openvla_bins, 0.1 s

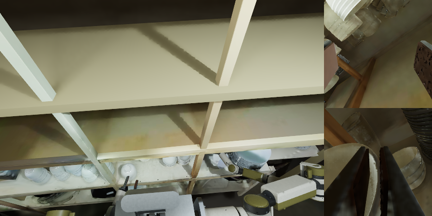R 339 206 1223, -30 -55 78, 85 22 48, 8. L -200 484 1089, 19 -74 64, -75 -54 -39, 67. Camera 1289, -3 -66 -75

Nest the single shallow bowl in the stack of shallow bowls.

123 128 132 123 126 132 0 128 128 128 128 128 128 200
